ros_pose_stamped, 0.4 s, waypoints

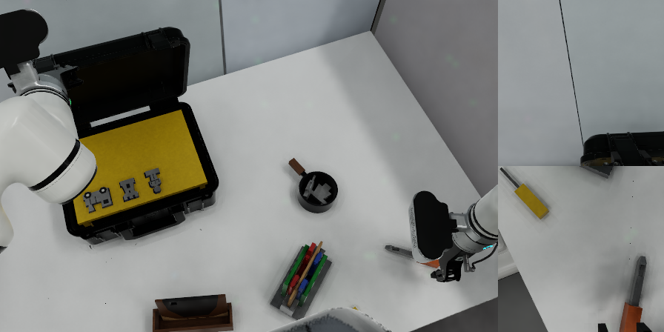R 192 -387 55, 0 -2 -100, 90 -44 1, 33. L 590 136 341, 82 9 -57, 6 -100 -7, 25. Camera 90 12 841, 45 -17 -88, -35 -94 0
right_pose: {position: {x: 0.1922, y: -0.3869, z: 0.0547}, orientation: {x: 0.848, y: 0.530, z: -0.008, w: 0.010}}
right_gripper: {position: 0.0331}
left_pose: {position: {x: 0.5899, y: 0.1359, z: 0.3408}, orientation: {x: -0.886, y: -0.008, z: -0.462, w: 0.045}}
left_gripper: {position: 0.0246}

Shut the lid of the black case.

right_pose: {position: {x: 0.2095, y: -0.3994, z: 0.0609}, orientation: {x: 0.897, y: 0.441, z: 0.001, w: 0.000}}
right_gripper: {position: 0.0355}
left_pose: {position: {x: 0.5116, y: 0.1397, z: 0.3062}, orientation: {x: -0.882, y: -0.014, z: -0.470, w: 0.034}}
left_gripper: {position: 0.0113}
